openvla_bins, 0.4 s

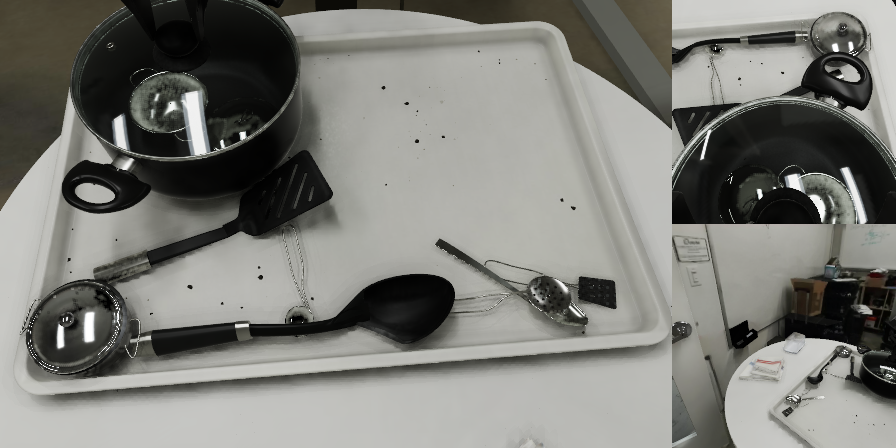R -161 -197 519, -1 90 44, -100 -1 1, 42. Camera 539, -1 -45 -89

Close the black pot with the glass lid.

134 127 128 127 128 128 0
